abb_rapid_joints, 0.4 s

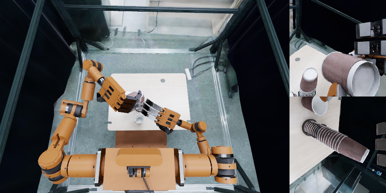R joints 92 -66 -103 -96 -38 -62 51, 307 -100 322, 36 26 -89, -86 -26 -43, 104, tips -129 -35 145, -211 -152 119, -188 -184 116, -163 -211 102. L joints -144 -88 -76 65 -123 -119 -77, 366 85 567, 46 -40 -79, -9 -91 41, 51, tips -131 57 131, -156 127 127, -119 142 128, -93 166 116. Camera 78 -10 1463, 32 -1 -95, 0 -100 2
T_ROB_R: MoveAbsJ [92.1,-66.5,-103.5,-96.5,-38.2,-61.9,51.2], vmax, fine, tool0;
T_ROB_R: g_MoveTo 103.9;
T_ROB_R: Set_thumb [-128.6,-34.5,145.0];
T_ROB_R: Set_index [-210.9,-152.1,118.7];
T_ROB_R: Set_middle [-188.3,-183.9,115.7];
T_ROB_R: Set_ring [-162.7,-210.7,102.3];
T_ROB_L: MoveAbsJ [-144.5,-88.3,-75.6,64.9,-123.3,-118.8,-77.2], vmax, fine, tool0;
T_ROB_L: g_MoveTo 51.4;
T_ROB_L: Set_thumb [-130.8,57.3,131.4];
T_ROB_L: Set_index [-156.3,127.1,127.1];
T_ROB_L: Set_middle [-118.6,142.0,127.9];
T_ROB_L: Set_ring [-93.4,165.9,116.3];

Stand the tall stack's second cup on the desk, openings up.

T_ROB_R: MoveAbsJ [89.7,-63.9,-98.5,-95.4,-26.0,-60.8,51.3], vmax, fine, tool0;
T_ROB_R: g_MoveTo 103.2;
T_ROB_R: Set_thumb [-128.3,-34.6,145.1];
T_ROB_R: Set_index [-210.7,-151.9,118.8];
T_ROB_R: Set_middle [-188.1,-183.7,115.8];
T_ROB_R: Set_ring [-162.2,-210.3,102.6];
T_ROB_L: g_MoveTo 50.0;
T_ROB_L: Set_thumb [-130.8,57.2,131.5];
T_ROB_L: Set_index [-156.5,127.3,127.2];
T_ROB_L: Set_middle [-118.4,141.8,127.9];
T_ROB_L: Set_ring [-92.8,165.2,116.4];
